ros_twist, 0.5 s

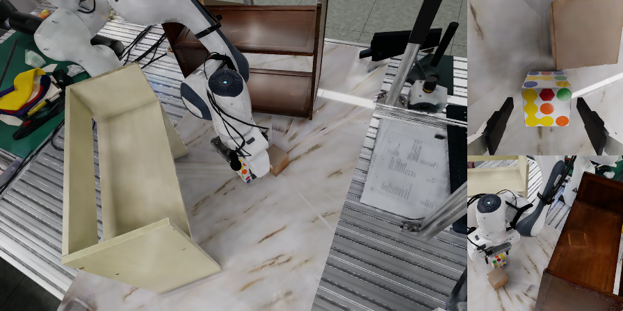R 578 -114 47, -1 -3 -100, 89 -45 0, 84. Camera 857 -445 771, -38 40 -84, 88 45 -18

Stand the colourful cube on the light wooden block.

twist: {linear: {x: 0.000, y: 0.001, z: -0.020}, angular: {x: 0.00, y: -0.01, z: 0.00}}
gripper: {position: 0.045}
